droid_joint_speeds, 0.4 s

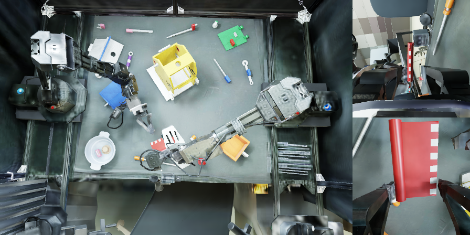R joints 29 27 -11 -21 68 10, -179 2 113, 22 25 -94, 86 41 31, 55. L joints 11 21 42 82 -72 70, -139 78 112, -88 -42 -22, 25 -1 -97, 28. Camera -267 -11 1064, 19 0 -98, 2 -100 1

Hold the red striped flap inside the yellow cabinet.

[0.00, 0.00, 0.00, 0.00, -0.01, 0.00, 0.77, -0.03, 0.02, -0.01, -0.03, 0.01, 0.00, 0.56]
